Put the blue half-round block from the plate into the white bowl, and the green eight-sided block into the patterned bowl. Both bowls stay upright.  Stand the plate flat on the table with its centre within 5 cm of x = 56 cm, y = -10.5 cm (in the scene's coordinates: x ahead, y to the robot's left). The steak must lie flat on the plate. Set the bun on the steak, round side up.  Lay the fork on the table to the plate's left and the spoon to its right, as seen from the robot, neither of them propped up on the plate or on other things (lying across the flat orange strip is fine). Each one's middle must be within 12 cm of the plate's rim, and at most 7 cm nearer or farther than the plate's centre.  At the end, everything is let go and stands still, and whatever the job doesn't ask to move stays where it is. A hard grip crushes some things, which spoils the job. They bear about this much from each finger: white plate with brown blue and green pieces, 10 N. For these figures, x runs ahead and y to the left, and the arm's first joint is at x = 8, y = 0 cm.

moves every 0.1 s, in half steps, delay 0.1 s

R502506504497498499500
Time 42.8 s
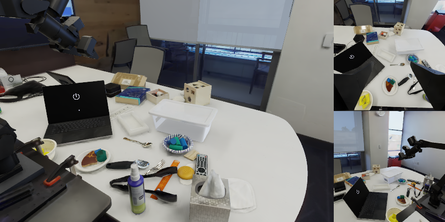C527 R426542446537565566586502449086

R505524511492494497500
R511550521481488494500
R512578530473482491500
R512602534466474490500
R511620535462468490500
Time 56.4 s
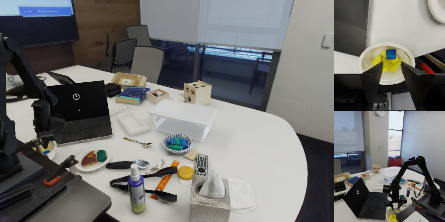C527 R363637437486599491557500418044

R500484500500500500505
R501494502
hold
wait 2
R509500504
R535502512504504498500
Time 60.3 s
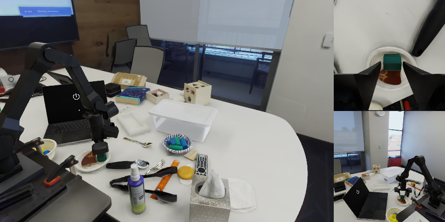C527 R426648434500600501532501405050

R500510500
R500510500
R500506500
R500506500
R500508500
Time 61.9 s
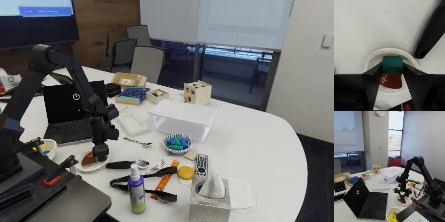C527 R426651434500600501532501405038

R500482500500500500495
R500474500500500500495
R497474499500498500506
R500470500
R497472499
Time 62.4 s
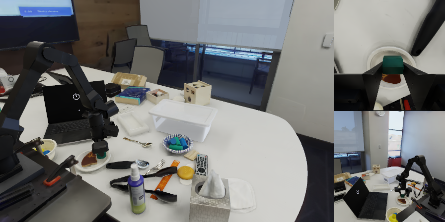C527 R426646434500600501532501405037

R500472500
R499472498
R500472500
R500472500
R500472500
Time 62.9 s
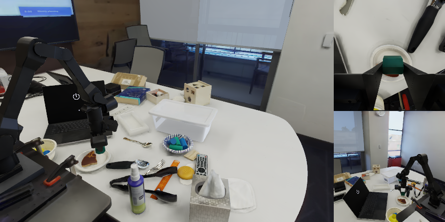C527 R426639434500600501533501405037

R498472501
R499482503
R501494502
hold
hold
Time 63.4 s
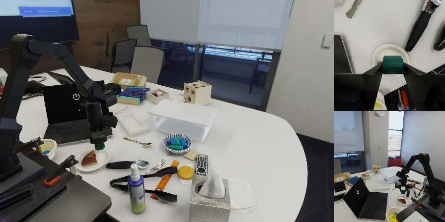C527 R426635434500600501533501405037

hold
R504500504
R524500517503500496500
R551500535506500490500
R577500547509500487500
R602498556512498483500
R619498559514498479500
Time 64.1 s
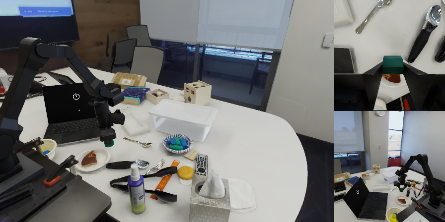C527 R437635442506600506533503406037

R636496557515498477500
R649494553513500473500
R656492545511500472500
R658490535510500470500
R655490523509500469500
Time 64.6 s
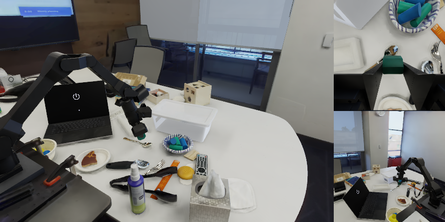C527 R472635455527595517536507407037

R650488510507502470500
R639486500505502470500
R623486490505502473500
R606488485502504477500
R584490485502504481500
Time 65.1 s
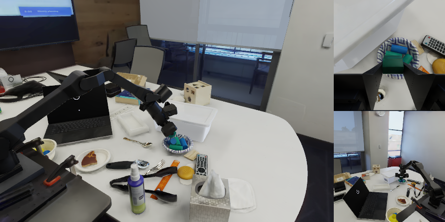C527 R509633456550584522536503407037

R560492486500502487500
R535496489500502491500
R516498496
hold
hold
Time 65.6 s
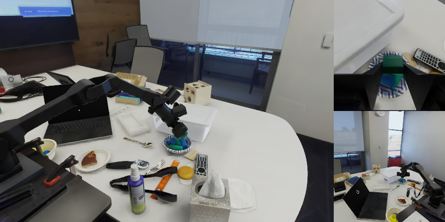C527 R517632454556580522535501406037

hold
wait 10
R500508496
R502516490
R503524492
R504524494
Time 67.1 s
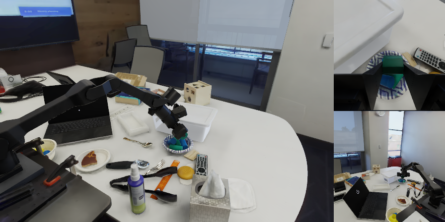C527 R518634453556580521534501406037

R502526499
R500528500
R500524500
R501518502
R501514502
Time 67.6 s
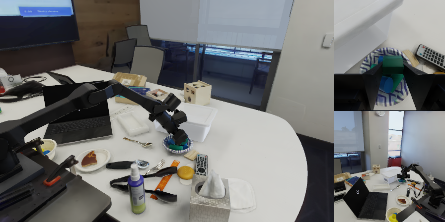C527 R518640452556580521534501406037

R501510502
R501504502500502500514
R501500502500502500513
R500502500500500500508
hold
